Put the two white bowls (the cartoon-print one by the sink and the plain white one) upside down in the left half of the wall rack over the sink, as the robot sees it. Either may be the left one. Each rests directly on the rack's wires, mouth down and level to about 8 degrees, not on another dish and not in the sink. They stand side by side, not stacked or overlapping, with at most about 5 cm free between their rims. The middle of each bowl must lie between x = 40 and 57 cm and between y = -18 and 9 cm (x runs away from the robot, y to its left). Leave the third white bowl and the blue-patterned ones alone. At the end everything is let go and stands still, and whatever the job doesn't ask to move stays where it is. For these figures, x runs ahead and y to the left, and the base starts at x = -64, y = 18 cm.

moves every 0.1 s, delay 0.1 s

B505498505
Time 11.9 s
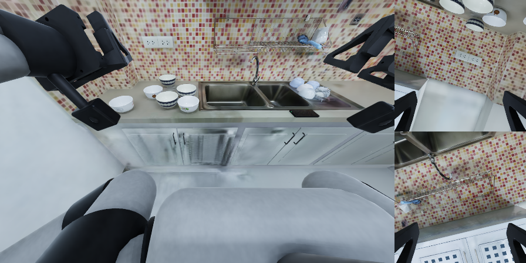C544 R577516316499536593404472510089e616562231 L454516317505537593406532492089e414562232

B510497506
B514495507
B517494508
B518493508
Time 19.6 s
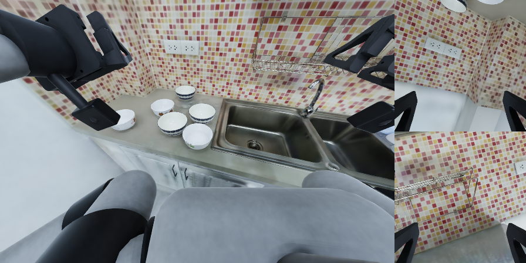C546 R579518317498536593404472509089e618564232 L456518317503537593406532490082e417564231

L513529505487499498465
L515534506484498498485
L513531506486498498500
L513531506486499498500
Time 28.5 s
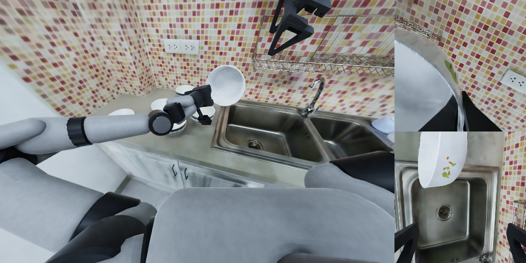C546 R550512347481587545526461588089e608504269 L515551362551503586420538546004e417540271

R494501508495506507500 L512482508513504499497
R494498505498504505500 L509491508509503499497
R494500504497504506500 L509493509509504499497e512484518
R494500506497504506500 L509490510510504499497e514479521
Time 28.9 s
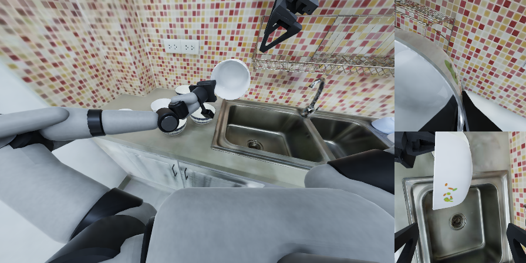C546 R548512350475588541537470588089e605502272 L519545366555488583423530556004e420537278

R497503504497503503500 L509487505509503501497
R497502503498502503500 L509484502509503500497
R497501502498502503500 L505492505506502500497e511486511
R498501503499502503500e497496499 L505493505506501499497e513482513
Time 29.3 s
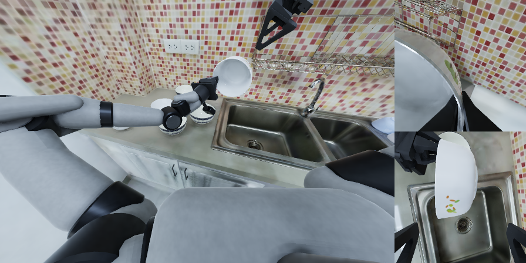C546 R546512351471588539543475587089e603501274 L521543369558478578426524562004e425532284

R497502503499502503500e497495499 L507491504506502500497
R498500503499502502500 L508487503507502499497
R497496501499502502500 L505491505506502500497
R498498501 L504494503504501500497e511486508
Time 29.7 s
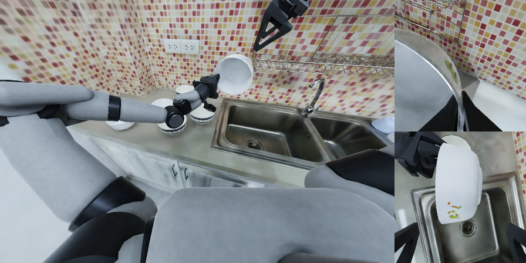C546 R545513353469587537546479587089e602500275 L523540371560472575427520565004e429528288

L502497500e509486506
L502496499
L503494498
L502496499
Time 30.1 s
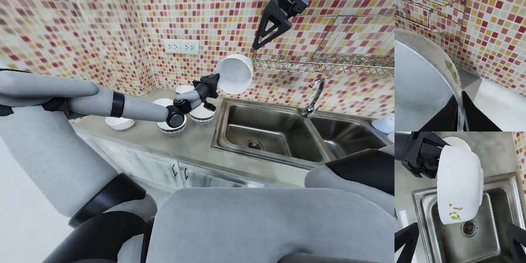C546 R545512353469587537546480586089e601500275 L523540372560471574427518566004e431525290

L502496500
L502498500
hold
hold
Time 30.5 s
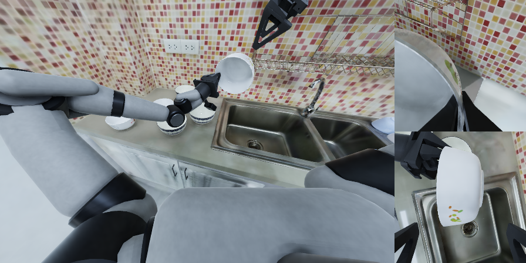C546 R545512353469587537547480586089e601500275 L524540371561471574427518566004e431525290

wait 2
R497512505
R493524509501500500500
R491532510501500500500
R494531509
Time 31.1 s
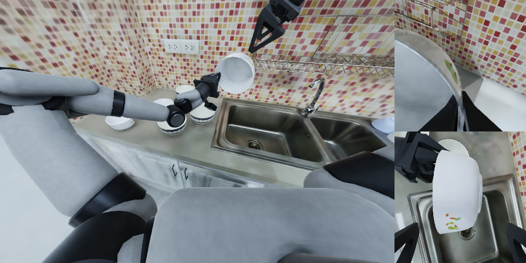C546 R543516355469586540547477585089e601502277 L524540371561470574427518567004e431524290

R494524507e500508506
R495514503e500501501
R496511503
R495507502
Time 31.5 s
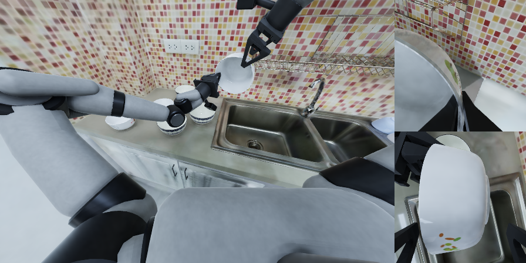C546 R542524358469587539549479585089e602506280 L524540371561470574427518567004e431524290

R494510502
R496511502500499499500
R496511502
R495509502
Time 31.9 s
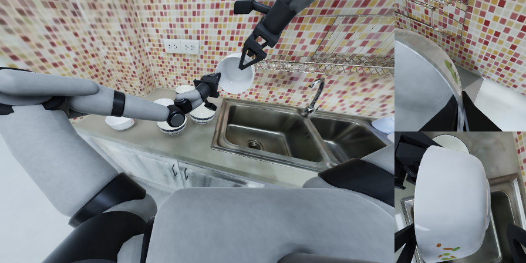C546 R541526359470587540548477585089e601507281 L524540371561470574427518567004e431524290

R496510502e501499499
R497509501e501498498
R499505500
R497498499
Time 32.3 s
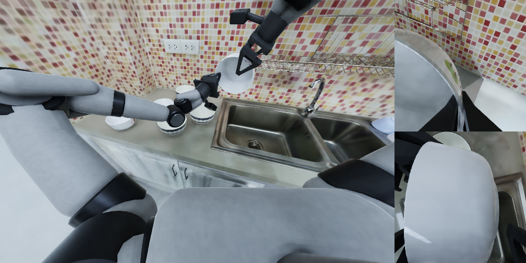C546 R540531360471587539548479585089e601507282 L524540371561470574427518567004e431524290

R497499499
R498500499
R498500499
R498500499
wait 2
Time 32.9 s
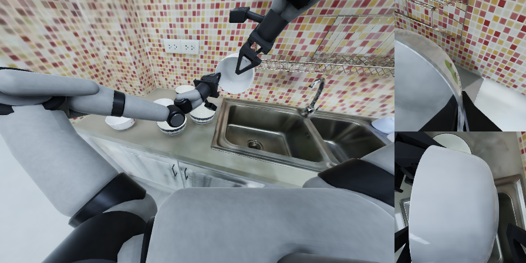C546 R539530360470587539547478585089e601507282 L524540371561470574427518567004e431524290

hold
R500500500501500500460
R500501500501500500460
R500501500500500500460
R500502500500500500460
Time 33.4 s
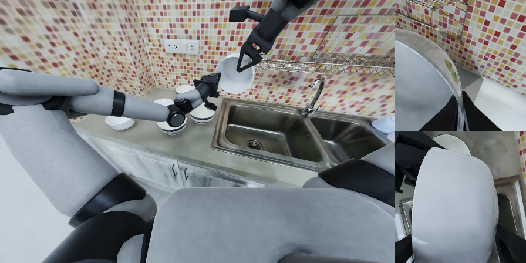C546 R539530360471587540547477585064e601507281 L524539371561470574428518567004e431524290

R500502500500500500460
R500502500500500500460
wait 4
L499501500500500500537
L500501500500500500537
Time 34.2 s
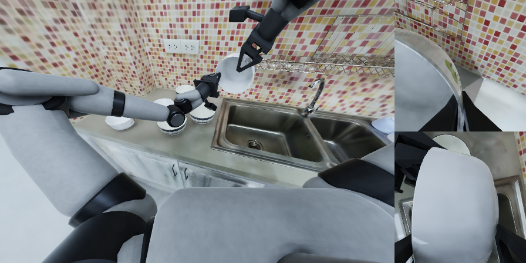C546 R539530360471587540547476585064e601507281 L524539371561470574428518567004e431524290

L500501500500500500529
L499500500500500500509
hold
hold
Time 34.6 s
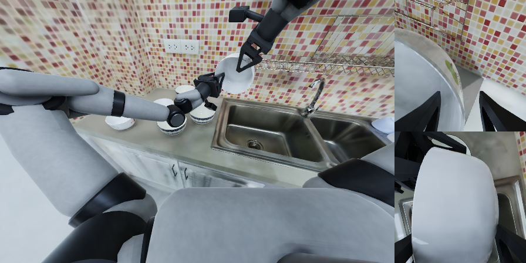C546 R539530360471587540547476585064e601507281 L524539371561470574428518567039e430525289

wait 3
R508494506502499498490 L491505493498499500500
R515487512504498496490 L483509486
R525480514508498494490 L474512485495497499500
R527475511510496493490 L470512487493496499500
R527477508510496493490 L471508487493496499500e477506473
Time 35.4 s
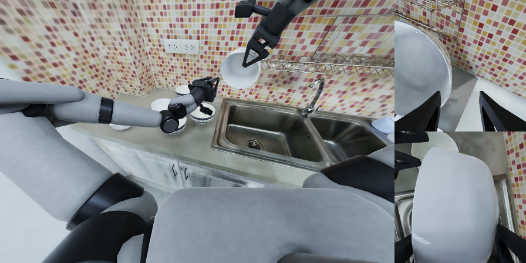C546 R545525364474585545543468585064e603505278 L517543366559474577426522564039e425526284

R530479504510497493490 L471507492492495498500
R531480500510496492490 L472506495491495498500
R533480498510496492490 L470507498489494498500
R533480498510496493490 L467509499488493497500
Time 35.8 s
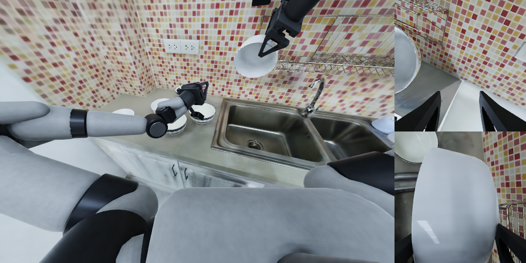C546 R557517366480580556534452581064e608505272 L506546364554483583423530556039e416531272

R534481497510496493490 L466515499487492496500
R535482497510497493490 L467515499487492497500
R534482498510497493490 L469514498488493497500
R534482500509496493490 L468514499488493497500
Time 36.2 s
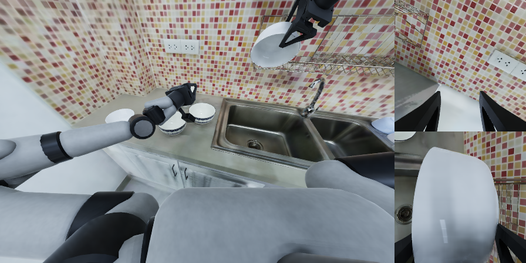C546 R570510366485573566524437574064e615511265 L494549363546496589420541543039e411545257

R533483500509497493490 L469513498488493498500
R533485506509497493490 L469511498487493498500
R532487512510496492490 L467512498487493497500
R530490514508498494490 L470511499489493498500
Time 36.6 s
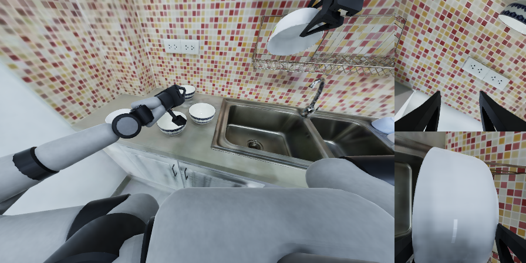C546 R582503368488565575511426566064e619517262 L483554362538511592419551528039e410551248

R525494522507499495490 L470508499490493498500
R520500531506499495490 L469507500489493498500
R518503535505499495490 L467508500489493498500
R511505535504498496490 L468508499489493499500
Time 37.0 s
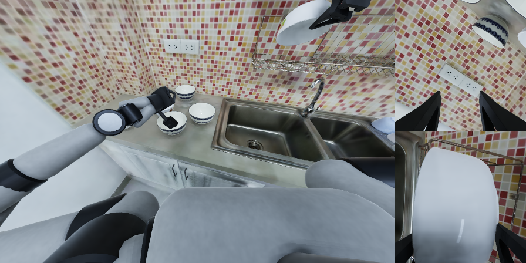C546 R591499377489557582505418557064e619518263 L472559361531525592419557512039e411556241

R508505536503499497490 L469509499489493499500
R506507537502499497490 L470508499489493498500
R502507524 L480505500494495499500
R502507524501500498490 L479505499493496499500
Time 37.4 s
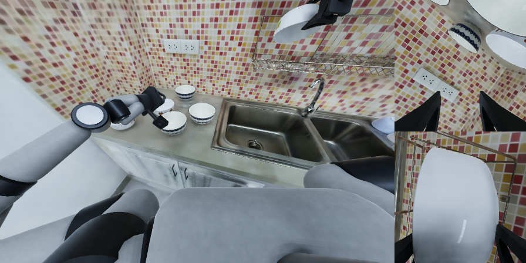C546 R595501391491553584500415553064e615513269 L461562361525538589420560497039e411558238

R503508531502499498490 L474509498490495499500
R506509538502500498490 L467508499489493498500e501510499
R502511523 L481505500494495499500e501509501
R500515522500499498490 L480503500493495499500
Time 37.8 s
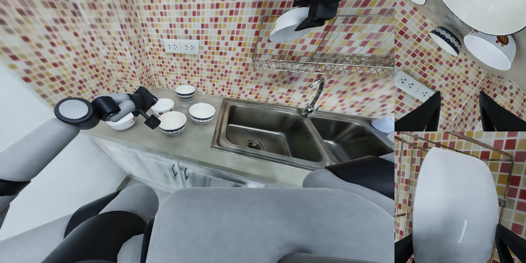C546 R596502402491551586498414551064e610511276 L452566360520549585422560484039e412559238

R502517527 L472505498490494499500
R505516529502500498490 L469508498489494499500
R500528524 L469510498488493498500
R498535520 L466512498486493498500
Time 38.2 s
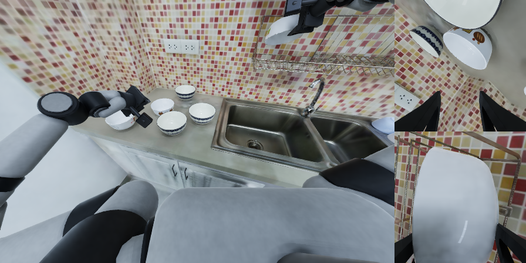C546 R597507412491548587496413548064e605511283 L442568359516559579425559470039e411560239

R501529515 L472511498489494499500
R501521509 L474511498489495499500
R501516505 L471513497486494498500
R500509503 L471510499488494499500
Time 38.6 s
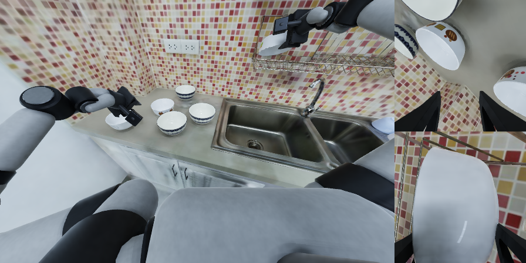C546 R597518417491550586495413550064e603515287 L430572358511572569430555454039e411558241

R500509502 L474509498489495499500
R500509502 L470513497486494499500
R500507502 L472511498488494499500
R500506501 L474509498489495499500
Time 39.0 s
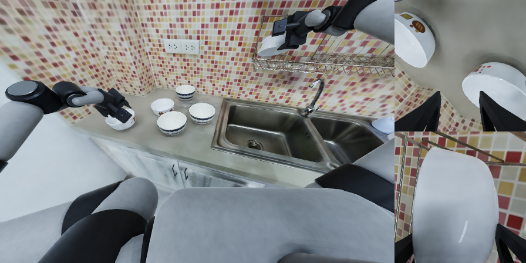C546 R596519418491549587496413549064e604515288 L418576357508582557437548439039e410555244

R500503501 L470511497486495499500
R501502501 L472510498488495500500
R501502500 L474508498489495500500
R501502500 L471509497487494499500
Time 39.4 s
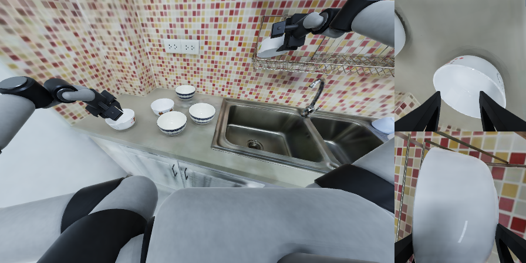C546 R596520418490549587495413549064e603516288 L407580356507590543443539428039e409549250

R501502500 L472510498488494499500
L479507499490496500500
L481505499491497500500
L479505498491497500500
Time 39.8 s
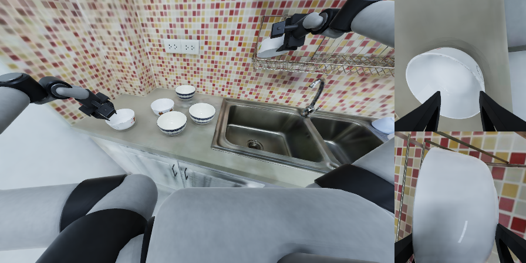C546 R596520418491549587496413549064e603516288 L398583355507595530450529418039e409542256

L484505498493498500500
L488503499494498501500
L491503500495498500500
L492504499496499500500
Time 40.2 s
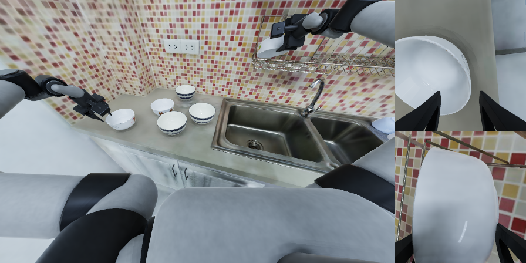C546 R596521418491549587495413549064e603516288 L391585354507597521454522414039e411536262

L493504499497499501500
L493506499497499500500
L493506499496499499500e506491513
L494505499497499500500
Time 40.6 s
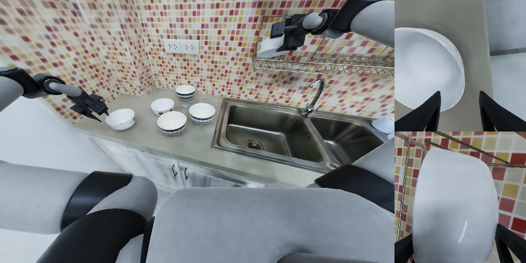C546 R596521418491549587495413549064e603516288 L388585354507598517456518412039e412533266

L498503501
L499502501
L499502501
L500502500
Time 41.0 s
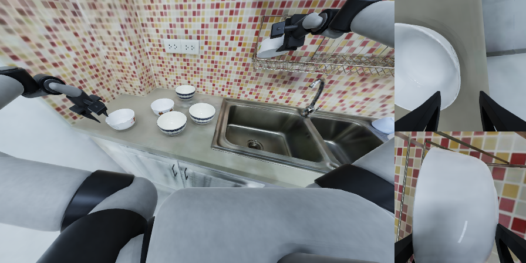C546 R596521418491549587495413549064e603516288 L387586353507599515456516411039e413531268

L501502500
L500502500
hold
L500502500
L500502500
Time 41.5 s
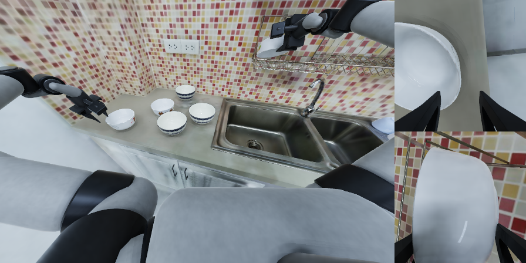C546 R596521418491549587495413549064e603516288 L387586354507599515456517412039e413531269

hold
hold
hold
R500496504499500500527
R500490507498500500527
